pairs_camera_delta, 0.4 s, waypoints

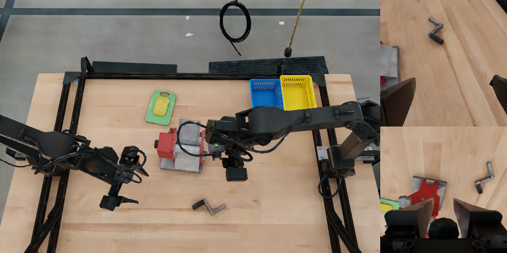R 100 86 912, -25 37 89, 7 93 -37, 32. L -142 174 885, 68 49 55, -30 87 -39, 75. Camera 1028, -1 -41 -91

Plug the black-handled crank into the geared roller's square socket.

R: position x=-29 y=+147 z=+31 rotation rx=+5.9 ry=+9.8 rz=-27.2 grip=-1 | L: position x=+0 y=+0 z=+0 rotation rx=+0.0 ry=-0.1 rz=+0.1 grip=+1
